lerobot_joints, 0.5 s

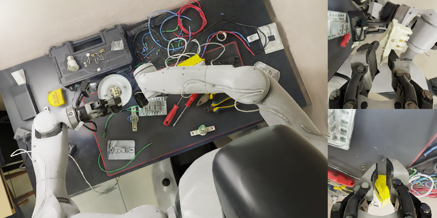R joints 3 -105 -28 -53 -4 -30 77, 413 50 29, 4 -23 -97, 98 19 0, 13. L joints 42 -26 -29 -73 -69 -7 -79, 385 240 169, 2 -98 -18, 29 -17 94, 13. Camera 250 111 1110, 6 -2 -100, -34 -94 0
{"right_j1.pos": 3.0, "right_j2.pos": -104.7, "right_j3.pos": -28.0, "right_j4.pos": -53.1, "right_j5.pos": -3.6, "right_j6.pos": -29.6, "right_j7.pos": 77.4, "right_grip.pos": 11, "left_j1.pos": 42.0, "left_j2.pos": -26.1, "left_j3.pos": -28.7, "left_j4.pos": -73.4, "left_j5.pos": -69.2, "left_j6.pos": -6.8, "left_j7.pos": -79.1, "left_grip.pos": 11}

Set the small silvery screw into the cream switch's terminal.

{"right_j1.pos": 3.1, "right_j2.pos": -105.9, "right_j3.pos": -32.1, "right_j4.pos": -51.7, "right_j5.pos": -2.2, "right_j6.pos": -29.9, "right_j7.pos": 74.2, "right_grip.pos": 10, "left_j1.pos": 42.0, "left_j2.pos": -26.1, "left_j3.pos": -28.7, "left_j4.pos": -73.4, "left_j5.pos": -69.2, "left_j6.pos": -6.8, "left_j7.pos": -79.1, "left_grip.pos": 0}
